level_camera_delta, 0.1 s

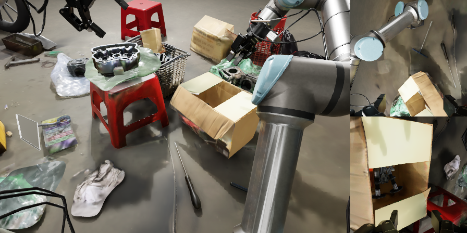R 234 431 826, -58 80 -17, -64 -57 -52, 56. L -140 187 545, 71 71 -3, -71 71 3, 88. Camera 759, 0 66 75, 100 -1 0

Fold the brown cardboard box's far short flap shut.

R502494497500500500532 L500500500500500500499
